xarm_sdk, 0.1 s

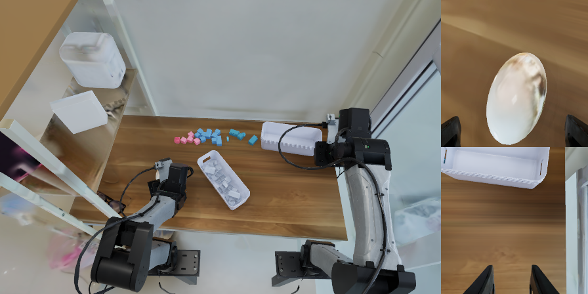R 267 -251 254, 48 -2 -88, -3 -100 0, 28. L 275 275 38, 58 45 -67, 44 -87 -21, 79. Camera -119 31 926, 52 3 -85, 2 -100 -3
right.set_servo_cartesian([267.1, -250.9, 253.9, 179.9, -28.5, -1.7])
right.set_gripper_position(238)
left.set_servo_cartesian([274.9, 274.8, 38.2, -162.7, -45.1, 14.1])
left.set_gripper_position(681)

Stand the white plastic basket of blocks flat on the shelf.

right.set_servo_cartesian([272.8, -277.0, 264.7, 180.2, -27.4, 0.5])
right.set_gripper_position(242)
left.set_servo_cartesian([268.8, 265.2, 69.1, -164.2, -48.0, 16.2])
left.set_gripper_position(689)
